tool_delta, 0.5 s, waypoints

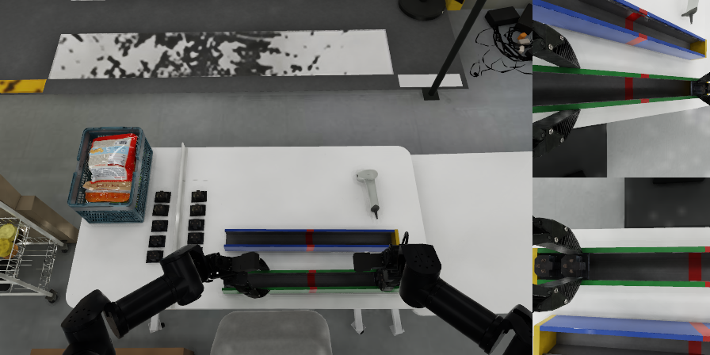R 341 1288 290, 0 100 0, -1 0 100, 36. L -18 1308 289, 62 79 0, 1 0 -100, 62. Camera 1362, -1 90 45, 100 1 0

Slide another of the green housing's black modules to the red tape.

R520500500500500500464 L500500500500500500460
